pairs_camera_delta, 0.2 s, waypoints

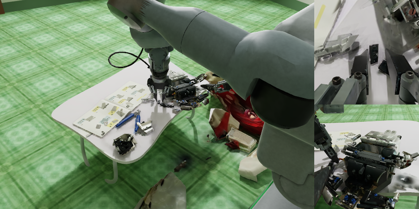R 190 -94 1149, -80 -10 60, 56 -47 68, 101. L 11 -18 1205, 1 63 78, 100 4 -4, 20. Camera 716, 0 -80 -60

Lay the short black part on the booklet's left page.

L: position x=-3 y=+1 z=+2 rotation rx=+0.2 ry=-0.2 rz=+0.2 grip=-20
